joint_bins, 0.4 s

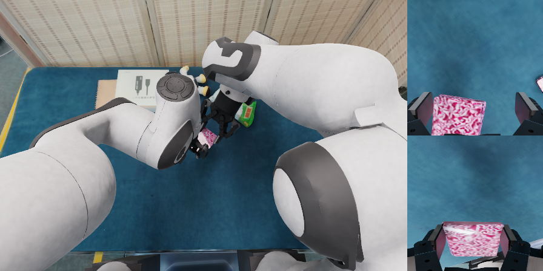R joints 15 16 -6 -125 35 112 -12, 429 -65 130, -44 44 -78, -71 -70 0, 53. L joints -6 -6 -27 -147 -4 142 142, 375 9 157, 0 0 -100, 60 80 1, 78. Camera 114 -30 875, 38 -2 -92, -6 -100 0

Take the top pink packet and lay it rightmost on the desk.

121 127 124 125 107 119 105 130 136 137 129 133 133 131 75 235
